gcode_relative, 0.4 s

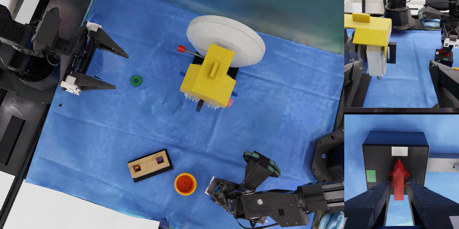R -189 -160 64, 0 1 -100, -20 -98 -1, 14. L -5 188 283, -1 -99 -10, -100 1 1, 69. Camera -185 8 911, 19 6 -98, 31 -95 0

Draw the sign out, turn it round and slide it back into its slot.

T1 G91 G1 X-0.3 Y0.0 Z12.4 A0.1 B0.1 C0.1 S29.8
